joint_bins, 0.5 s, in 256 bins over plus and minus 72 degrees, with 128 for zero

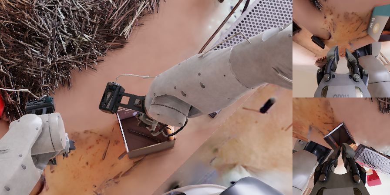R joints -145 81 119 -111 52 15 17, 382 -61 211, 22 20 -95, 66 -75 0, 2. L joints 12 -52 9 -95 -6 36 -68, 402 164 198, 0 0 -100, -31 -95 0, 19. Camera 149 62 1383, 22 -13 -97, -50 -86 0

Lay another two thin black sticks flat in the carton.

126 131 131 130 130 130 128 0 128 128 128 128 128 128 128 41
